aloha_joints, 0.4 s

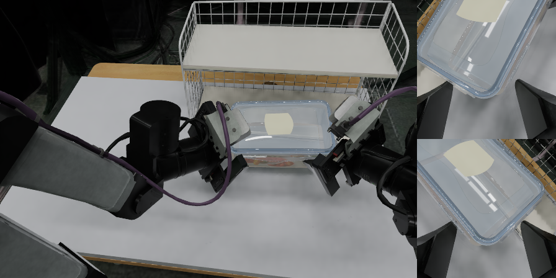R joints 0 72 13 39 -41 -35, 308 -134 103, 71 66 -26, 70 -62 35, 84. L joints -25 84 17 48 23 27, 302 32 86, 62 -72 -30, -78 -54 -32, 79. Camera -78 -2 563, 64 14 -76, 14 -99 -6
[-0.441, 1.465, 0.297, 0.836, 0.398, 0.470, 0.91, -0.004, 1.257, 0.224, 0.684, -0.717, -0.605, 0.96]

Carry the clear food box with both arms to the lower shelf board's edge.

[-0.465, 1.467, 0.345, 0.917, 0.401, 0.462, 0.89, -0.008, 1.304, 0.279, 0.744, -0.955, -0.639, 0.94]
